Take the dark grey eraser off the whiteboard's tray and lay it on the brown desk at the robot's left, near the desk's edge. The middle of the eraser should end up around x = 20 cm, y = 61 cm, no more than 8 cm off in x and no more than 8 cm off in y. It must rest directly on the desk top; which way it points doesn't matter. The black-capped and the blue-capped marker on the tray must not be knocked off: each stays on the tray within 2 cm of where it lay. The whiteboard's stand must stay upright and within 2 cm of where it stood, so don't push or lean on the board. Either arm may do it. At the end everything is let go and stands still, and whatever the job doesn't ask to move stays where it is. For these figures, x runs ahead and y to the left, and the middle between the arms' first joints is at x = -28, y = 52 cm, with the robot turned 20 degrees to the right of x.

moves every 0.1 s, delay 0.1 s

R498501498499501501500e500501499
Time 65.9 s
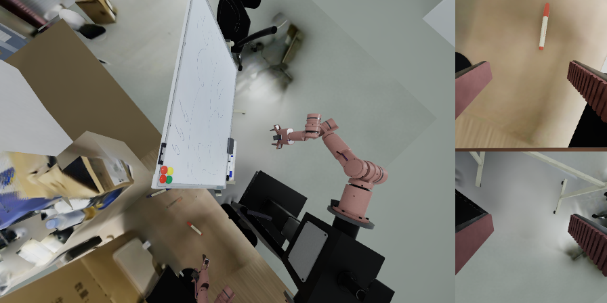C583 R571751302474595516485479597081e627723304 L458752114477596516552498586082e487726069

R494507492496503502500e502506494
R485511486493505505500e503511490
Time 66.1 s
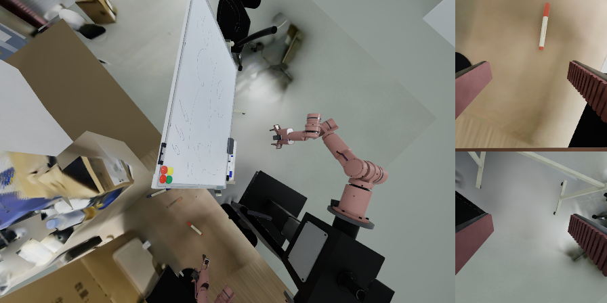C583 R569751302472595516487480597081e627723303 L458752114477596516552498586082e487726069

R477513479489507508500e504516485
R472515473485510510500e506520480
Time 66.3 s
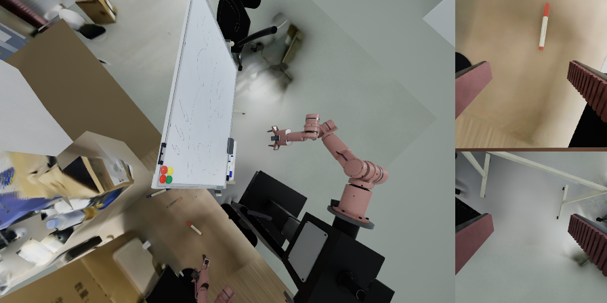C583 R563753297465593510493486599081e628727300 L458752114477596516552498586082e487726069

R467515469482513512500e508523476
R464513466480515513500e510525471
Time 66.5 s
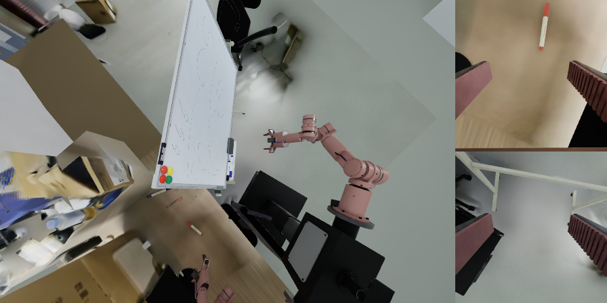C583 R555755291456590502503499600081e629731296 L458752114477596516552498586082e487726069

R463510466477517514500e511525468
R462507468474520514500e513525465
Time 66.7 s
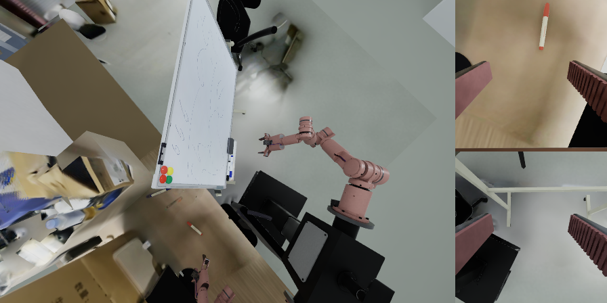C583 R548756286448585496511512599081e630735291 L458752114477596516552498586082e487726069

R464504473472522514500e514523462
R467501479471523513500e515521460
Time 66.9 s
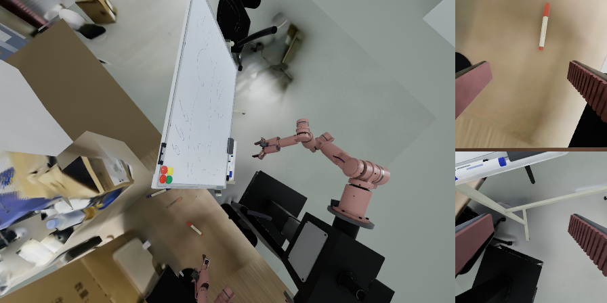C583 R537755278434574487526539588081e634741282 L458752114477596516552498586082e487726069

R470499486470525512500e515518460
R474499494469525511500e516515459
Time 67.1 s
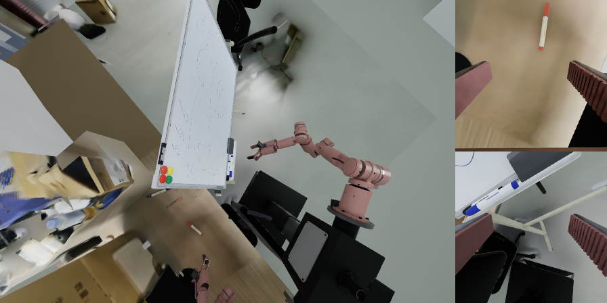C583 R529753275424563484536561571081e637745274 L458752114477596516552498586082e487726069

R481500503470525510500e515512460
R486501510472525509500e515509461
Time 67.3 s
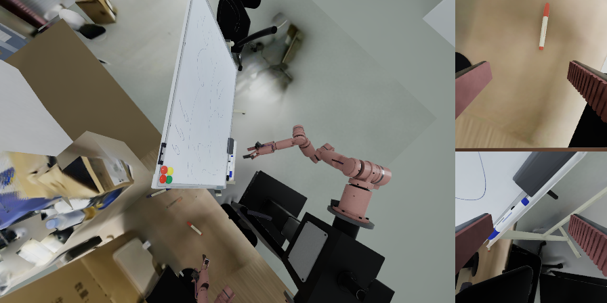C583 R524751276416552486541578548081e640747266 L458752114477596516552498586082e487726069

R492503514474523508500e514507464
R497505517477521507500e512504467
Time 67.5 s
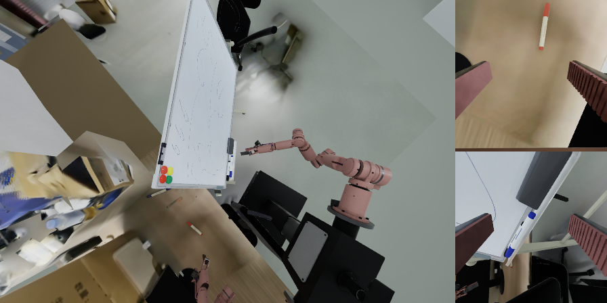C583 R522750279412546490541586530081e642749260 L458752114477596516552498586082e487726069

R500508518480519506500e511503471
R503509516483515504500e509501477
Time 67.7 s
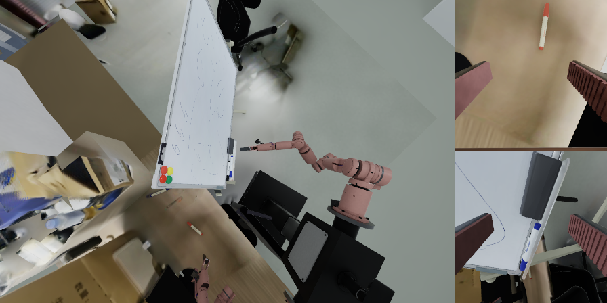C583 R521750283408539498539592509081e644750254 L458752114477596516552498586082e487726069

R504509511488511502500e506500483
R503508506493507501500e504500489
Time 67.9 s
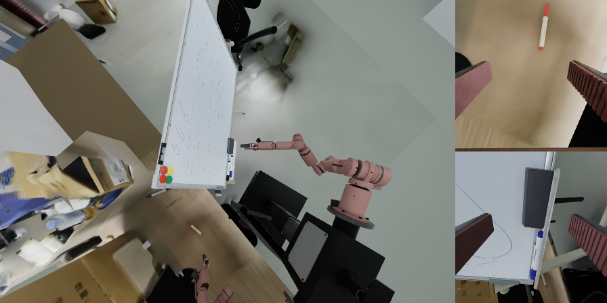C583 R521750287407536503535593495081e646750250 L458752114477596516552498586082e487726069

R503507501497502500500e503500495
R502506499
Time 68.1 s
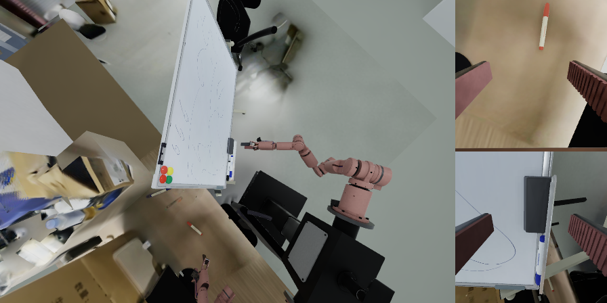C583 R522750288406534505534594491081e646750248 L458752114477596516552498586082e487726069

R502506498
R502506498
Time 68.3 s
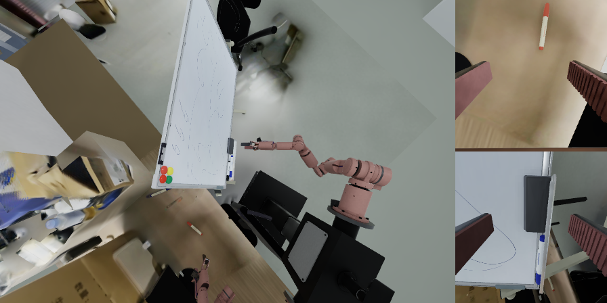C583 R522751288406534505534594491081e646750248 L458752114477596516552498586082e487726069

R502506499
R502507499
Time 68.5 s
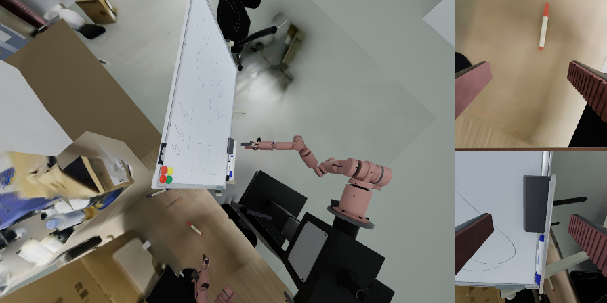C583 R522751288406534505534594491081e647750248 L458752114477596516552498586082e487726069

R501504499
R500502499
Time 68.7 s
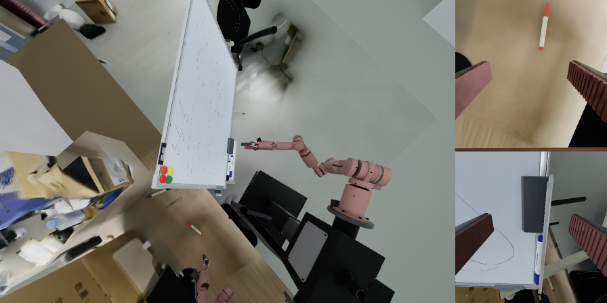C583 R522752288406535505534593490081e647750248 L458752114477596516552498586082e487726069

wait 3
R497504496
R494506492
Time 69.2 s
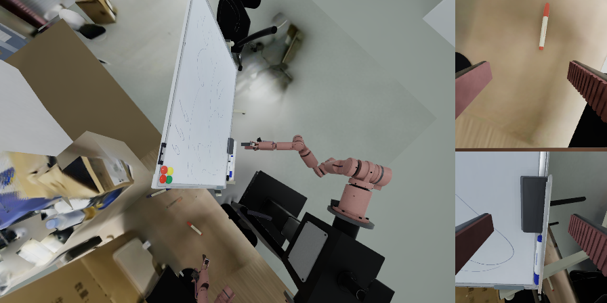C583 R522752288406535505534593490081e647750247 L458752114477596516552498586082e487726069

R493507490
R493508490
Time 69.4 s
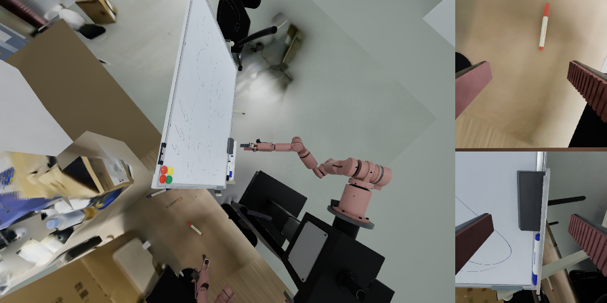C583 R520754285407535505535593490081e646750245 L458752114477596516552498586082e487726069

R493508490499500500500
R493507489
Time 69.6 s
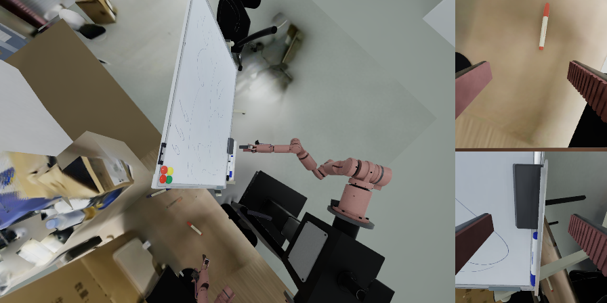C583 R519756283407535505535593489081e646749243 L458752114477596516552498586082e487726069

R493507490
R494506491
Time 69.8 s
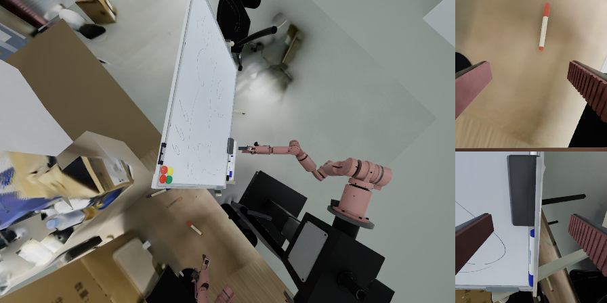C583 R517758281407535505535593489081e645749241 L458752114477596516552498586082e487726069

R494507491
R493507490
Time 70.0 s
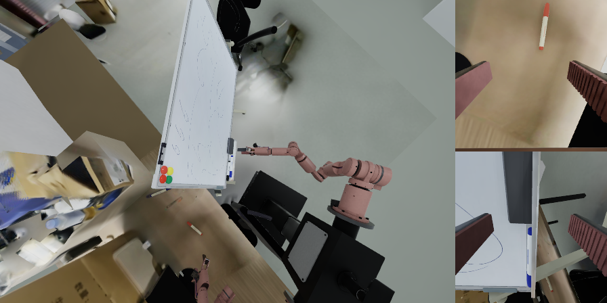C583 R516759279407535505535593489081e645749239 L458752114477596516552498586082e487726069

R493507490499500499500
R493508490
